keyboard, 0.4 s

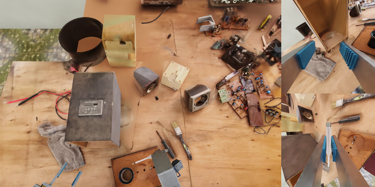R 60 637 37, -14 79 60, 35 61 -71, 9. L -244 655 -15, 32 39 86, 81 36 -47, 51. Base. Camera 803, -1 92 39, 100 1 0

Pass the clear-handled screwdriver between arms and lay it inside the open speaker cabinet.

R> a2 s1 x9 L> x1
